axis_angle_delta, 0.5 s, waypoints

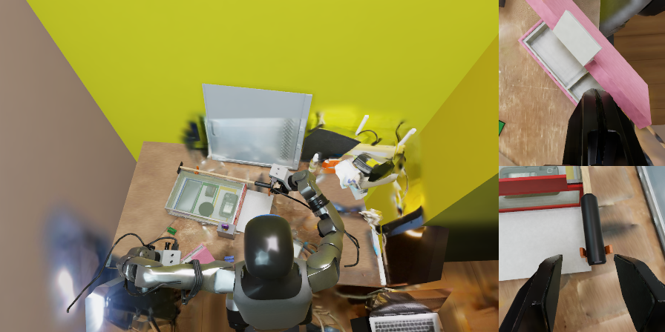R 360 -41 128, 25 61 -76, 93 -38 0, 42. L 84 313 90, -1 -48 -88, -100 6 -2, 0. Camera -143 41 1156, 50 1 -87, -3 -100 -2

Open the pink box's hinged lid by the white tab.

right position: 1.0 1.5 -0.1; rotation: -0.38 0.14 0.91 3.1; gripper: 4.2
left position: 0.3 0.2 1.3; rotation: 0.44 0.55 0.71 0.9
